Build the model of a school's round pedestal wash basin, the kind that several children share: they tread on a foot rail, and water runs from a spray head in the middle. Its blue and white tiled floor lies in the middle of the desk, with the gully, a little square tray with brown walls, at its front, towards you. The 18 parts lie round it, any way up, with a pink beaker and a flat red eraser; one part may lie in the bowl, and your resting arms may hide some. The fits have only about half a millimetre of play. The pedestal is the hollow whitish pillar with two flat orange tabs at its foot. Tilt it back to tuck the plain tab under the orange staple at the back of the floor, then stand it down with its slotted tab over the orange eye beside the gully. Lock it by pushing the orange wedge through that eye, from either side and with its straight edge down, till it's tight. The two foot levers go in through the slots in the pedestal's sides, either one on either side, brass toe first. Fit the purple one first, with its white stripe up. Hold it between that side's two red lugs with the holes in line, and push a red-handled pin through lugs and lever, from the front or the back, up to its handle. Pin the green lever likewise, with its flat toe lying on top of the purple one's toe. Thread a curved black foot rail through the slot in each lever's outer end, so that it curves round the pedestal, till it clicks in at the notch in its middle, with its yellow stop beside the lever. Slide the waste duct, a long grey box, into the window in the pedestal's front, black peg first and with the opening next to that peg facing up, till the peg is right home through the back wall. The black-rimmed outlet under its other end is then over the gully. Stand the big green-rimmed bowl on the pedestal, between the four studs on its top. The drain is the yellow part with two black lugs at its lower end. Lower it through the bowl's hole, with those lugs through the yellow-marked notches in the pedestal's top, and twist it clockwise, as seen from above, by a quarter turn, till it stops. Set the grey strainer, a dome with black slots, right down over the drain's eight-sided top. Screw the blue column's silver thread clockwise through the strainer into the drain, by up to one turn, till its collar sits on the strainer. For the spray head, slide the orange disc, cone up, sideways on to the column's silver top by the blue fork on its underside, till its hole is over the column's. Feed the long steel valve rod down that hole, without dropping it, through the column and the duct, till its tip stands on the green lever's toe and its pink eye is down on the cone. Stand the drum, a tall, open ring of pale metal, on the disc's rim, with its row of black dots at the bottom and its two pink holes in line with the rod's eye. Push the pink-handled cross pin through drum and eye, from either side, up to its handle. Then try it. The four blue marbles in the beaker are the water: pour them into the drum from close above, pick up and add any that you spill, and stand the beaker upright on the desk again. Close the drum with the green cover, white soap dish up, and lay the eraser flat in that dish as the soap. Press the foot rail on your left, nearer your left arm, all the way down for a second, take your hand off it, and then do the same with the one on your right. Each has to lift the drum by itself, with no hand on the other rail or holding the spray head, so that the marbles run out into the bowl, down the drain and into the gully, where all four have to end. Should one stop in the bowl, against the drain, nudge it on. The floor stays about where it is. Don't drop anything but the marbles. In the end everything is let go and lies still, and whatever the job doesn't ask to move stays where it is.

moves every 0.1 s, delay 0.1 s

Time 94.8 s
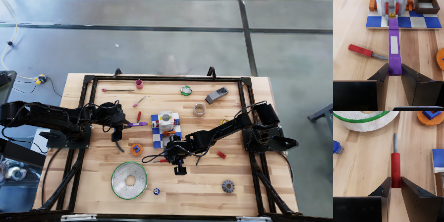C565 R505745298447584486490510599012 L457747342572569509511501401016

R495499507497516501490 L506508501
R495500510496520501490 L507507501
R495500509496520501490 L506507501
R495499509497520501490 L504504501
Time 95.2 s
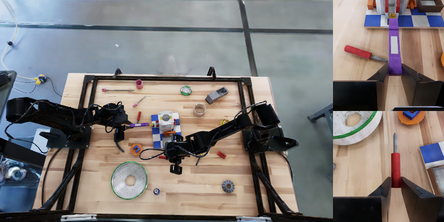C565 R503745301443582495513514598012 L459750342571570508511501401016

R495499509496520501490
R495499509496520502490
R494500509496520502490
R494500509496520501490
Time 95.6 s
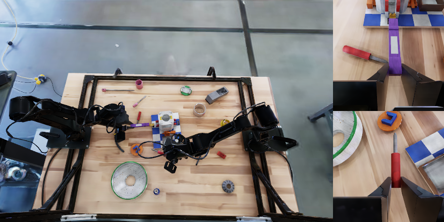C565 R501745305441581508539520590012 L459751342571570508511501401016

R494499509496519501490
R494499508496519502490
R495499508496520502490
R495498508496520502490
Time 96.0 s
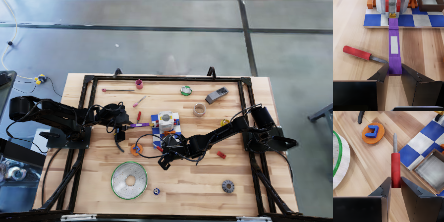C565 R499744308443580520561525575012 L459751342571570508511501401016

R495498508497520501490
R494499508496519502490
R494499508496519502490
R494499509496520502490
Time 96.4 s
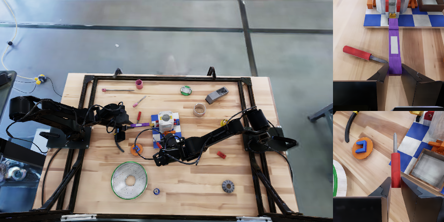C565 R497744311448580531578530555012 L459751342571570508511501401016

R494498509496520501490
R495499509496520501490
R495499509496520501490
R497500509497518501490
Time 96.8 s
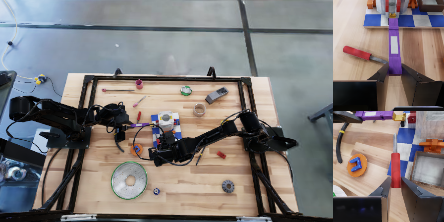C565 R495743314456580540589534529012 L459750342571570508511501401016

R497500509497516501490
R499501506498511500490
R499501505498506501490
R499504505
